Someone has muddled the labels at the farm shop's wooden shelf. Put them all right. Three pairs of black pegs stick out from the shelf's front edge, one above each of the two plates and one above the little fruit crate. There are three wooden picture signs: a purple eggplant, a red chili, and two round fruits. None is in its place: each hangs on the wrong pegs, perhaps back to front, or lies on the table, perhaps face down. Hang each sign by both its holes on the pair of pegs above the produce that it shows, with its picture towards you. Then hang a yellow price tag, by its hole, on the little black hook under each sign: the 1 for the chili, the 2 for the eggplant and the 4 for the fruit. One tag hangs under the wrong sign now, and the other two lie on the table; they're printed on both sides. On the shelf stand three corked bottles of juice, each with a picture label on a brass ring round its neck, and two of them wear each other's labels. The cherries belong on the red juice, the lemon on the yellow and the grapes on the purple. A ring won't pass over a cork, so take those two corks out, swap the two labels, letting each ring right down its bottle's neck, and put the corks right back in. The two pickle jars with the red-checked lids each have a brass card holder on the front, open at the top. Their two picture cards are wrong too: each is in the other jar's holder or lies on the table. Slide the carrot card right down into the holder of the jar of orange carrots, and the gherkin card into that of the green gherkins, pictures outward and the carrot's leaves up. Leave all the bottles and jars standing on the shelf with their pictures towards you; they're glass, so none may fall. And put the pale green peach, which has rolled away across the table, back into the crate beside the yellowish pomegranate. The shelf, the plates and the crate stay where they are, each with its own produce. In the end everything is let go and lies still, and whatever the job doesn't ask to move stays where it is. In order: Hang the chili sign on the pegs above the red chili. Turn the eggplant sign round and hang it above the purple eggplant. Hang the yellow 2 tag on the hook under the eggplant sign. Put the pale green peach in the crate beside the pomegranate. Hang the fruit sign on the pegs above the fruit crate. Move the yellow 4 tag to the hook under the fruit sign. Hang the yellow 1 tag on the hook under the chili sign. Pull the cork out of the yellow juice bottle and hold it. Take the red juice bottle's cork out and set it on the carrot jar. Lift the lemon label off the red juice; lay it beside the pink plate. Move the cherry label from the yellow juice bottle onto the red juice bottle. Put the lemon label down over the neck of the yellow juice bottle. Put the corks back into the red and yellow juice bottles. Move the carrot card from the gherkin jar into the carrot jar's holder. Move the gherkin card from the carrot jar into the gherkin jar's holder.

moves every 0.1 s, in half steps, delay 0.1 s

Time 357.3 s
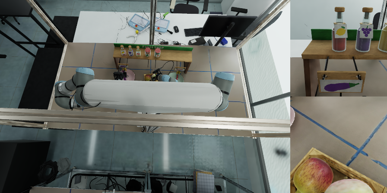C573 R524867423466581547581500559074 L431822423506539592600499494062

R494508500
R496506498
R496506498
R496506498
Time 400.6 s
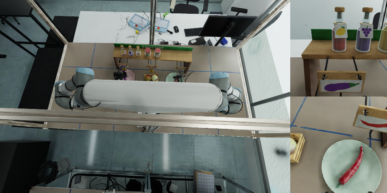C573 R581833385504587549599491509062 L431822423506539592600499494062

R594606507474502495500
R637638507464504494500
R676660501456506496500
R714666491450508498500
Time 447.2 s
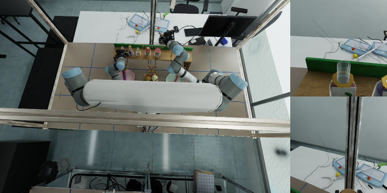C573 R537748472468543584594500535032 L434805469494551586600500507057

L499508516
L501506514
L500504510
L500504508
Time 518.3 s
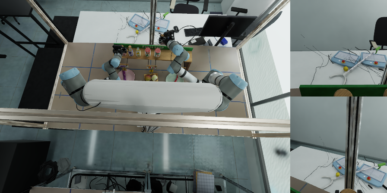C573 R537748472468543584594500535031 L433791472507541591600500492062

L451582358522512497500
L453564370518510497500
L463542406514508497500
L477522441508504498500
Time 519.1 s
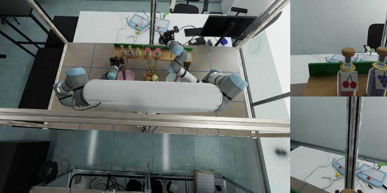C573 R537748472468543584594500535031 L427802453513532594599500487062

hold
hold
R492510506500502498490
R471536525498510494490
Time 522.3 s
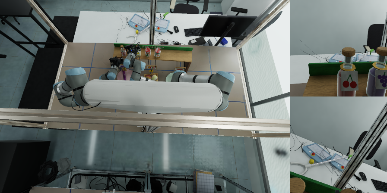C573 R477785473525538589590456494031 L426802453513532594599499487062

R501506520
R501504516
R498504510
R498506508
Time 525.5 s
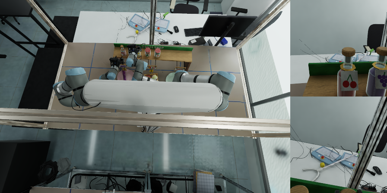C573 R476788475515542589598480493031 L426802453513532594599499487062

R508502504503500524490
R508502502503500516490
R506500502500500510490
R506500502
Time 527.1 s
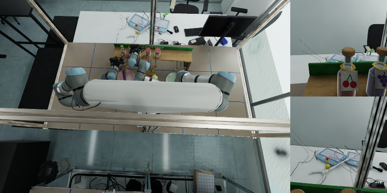C573 R478789475510543590599490493031 L426802453513532594599499487062

R500510500502500508490
R502510500502500508490
R502510500500500508490
R502510500500500508490
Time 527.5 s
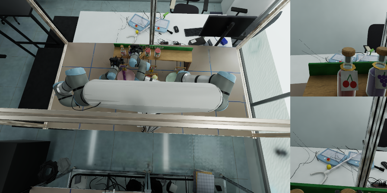C573 R478790475509542590600494493031 L426802453513532594599499487062

R500510500500500508490
R500510500500500510490
R500510500500500510490
R502510500500500510490
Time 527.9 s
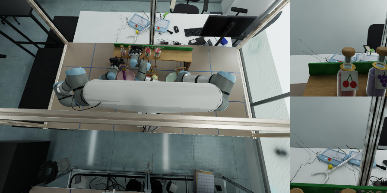C573 R478791475508543590600497493031 L426802453513532594599499487062

R502508500500500506526
R502504500500500504526
R500502500500500502526
R500502500500500502526
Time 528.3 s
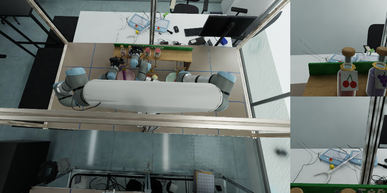C573 R478792475507543590600500493034 L426802453513532594599499487062

R500494492500500502524
R499486484500500500508
R499478476
R499474470
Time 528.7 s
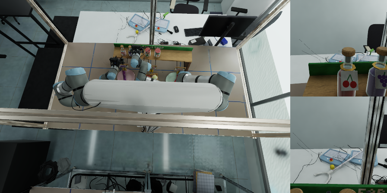C573 R479791475506543590600500493057 L426802453513532594599499487062

R496472466
R496470466
R496470466
R496470466
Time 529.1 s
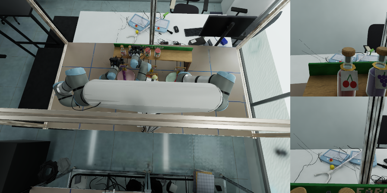C573 R478787471506543590600500493057 L426802453513532594599499487062

R496470466
R496470466
R496468466
R496468466
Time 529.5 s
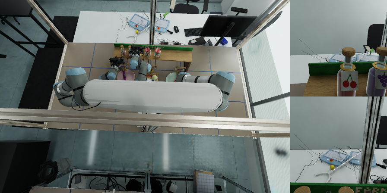C573 R478784467507543590600500493057 L426802453513532594599499487062

R496468464500500500505
R496468464500500500505
R497476472500500500505
R497482480500500500505
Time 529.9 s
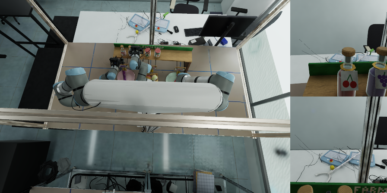C573 R478780463507543590600500493059 L426802453513532594599499487062

R497488488
R496494492
R496496494
R496496496
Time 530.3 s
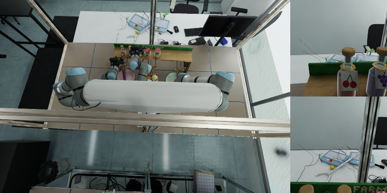C573 R478779462507543590600500493062 L426802453513532594599499487062

R496496496
R496496498
hold
hold
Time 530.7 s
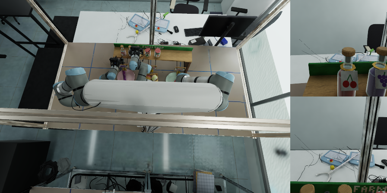C573 R478779462507543590600500493062 L426802453513532594599499487062

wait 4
R508510502502500500500
R524534501504496500500
R552566501508492500500
R586602496512488499500
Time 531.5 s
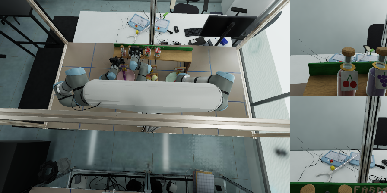C573 R479781462506542591600500494062 L426802453513532594599499487062

R624628490518486501500
R661642480522484501500
R695644468524484501500
R720632457526484501500
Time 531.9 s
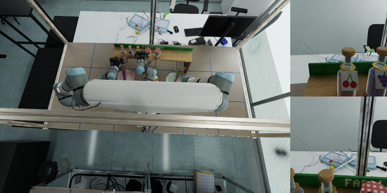C573 R494796461500535594600500500062 L426802453513532594599499487062

R676594463520488499500
R680576457518488499500
R672558455516490499500
R664546456516492501500
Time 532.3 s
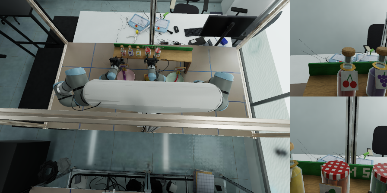C573 R516808456495526596600500505062 L426802453513532594599499487062

R634534463512494501500
R595520473510496502500
R557510483
R532504490
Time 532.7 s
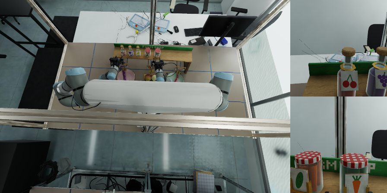C573 R531812452492522597600500508062 L426802453513532594599499487062

R516502495
R508500498
R504500498
hold
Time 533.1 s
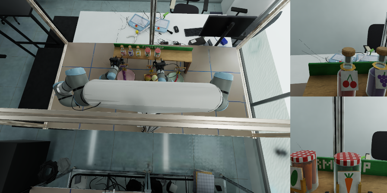C573 R533813452492521598600500508062 L426802453513532594599499487062

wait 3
R498498510
R499496518498500498500
R497492528
R500492536
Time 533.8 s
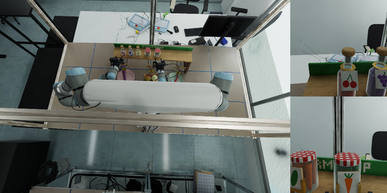C573 R533812452492521597600500508062 L426802453513532594599499487062

R502492538
R502492540498498498500
R502490540
R502490540
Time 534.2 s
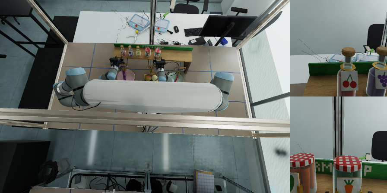C573 R533811457492522597600500509062 L426802453513532594599499487062

R502492534
R501494526
R501496520
R501498516
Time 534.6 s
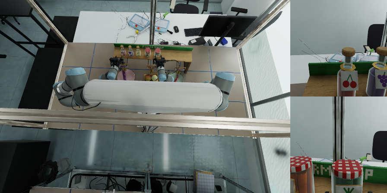C573 R533810460491522597600499509062 L426802453513532594599499487062

R501500514
R499500514
R499500514
R499500514
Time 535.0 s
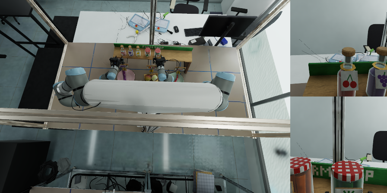C573 R533810461491522597600499509062 L426802453513532594599499487062

R501500512
R500500508
R502500506500500500468
R502500504500500500468
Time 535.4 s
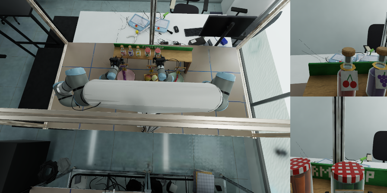C573 R533810462491522597600499509062 L426802453513532594599499487062

R502498504500500500468
hold
R500500502500500500476
R500500500500500500488
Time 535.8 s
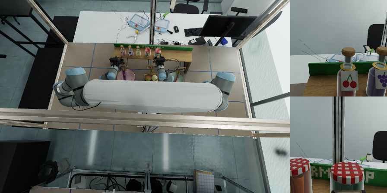C573 R533810463491522597600499509043 L426802453513532594599499487062

R500500500500500500488
R500500498500500500488
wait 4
R500498500
R500494500
R500492500
R500490500
R500486500
R500482500
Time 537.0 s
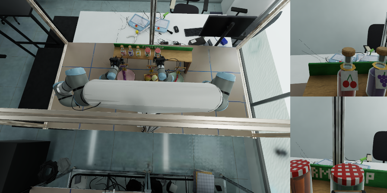C573 R533809463491522597600499509043 L426802453513532594599499487062

R500478502
R500474502
R500474502
R500472502
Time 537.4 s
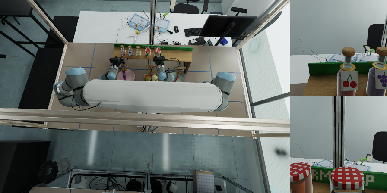C573 R533807463491522597600499509043 L426802453513532594599499487062

R500472502
R500472502
R500472502
R500472502
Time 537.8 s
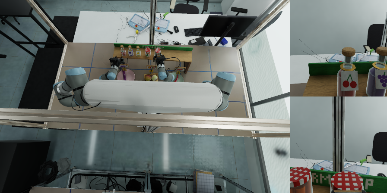C573 R533803463491522597600499509043 L426802453513532594599499487062

R500472502
R500472502
R500478502
R498484502
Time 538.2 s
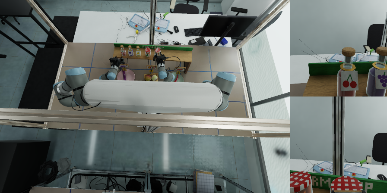C573 R533801463491522597600499509043 L426802453513532594599499487062

R498488502
R498492502
R498494502
R500496502
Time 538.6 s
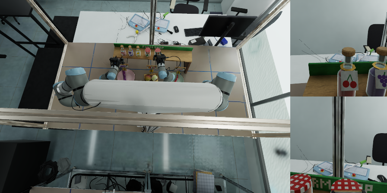C573 R533799463491522597600499509043 L426802453513532594599499487062

hold
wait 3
R506498496
R525488479500502504490
R552472455498506506490
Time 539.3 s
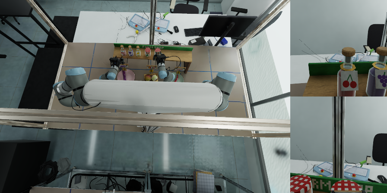C573 R533798463491522597600500509043 L426802453513532594599499487062

R587454430498510510490
R615432402499512512490
R642408383501514514490
R660388370501516516490
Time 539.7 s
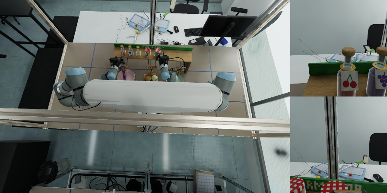C573 R544792454494522597600504505043 L426802453513532594599499487062

R668370366501516516490
R668362370503516516490
R654362380503514514490
R633376399503512512490
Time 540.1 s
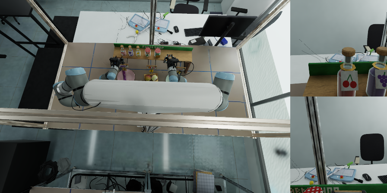C573 R564777438499521598599511499043 L426802453513532594599499487062

R600404425502510510490
R566436451502506506490
R539464472
R519482485
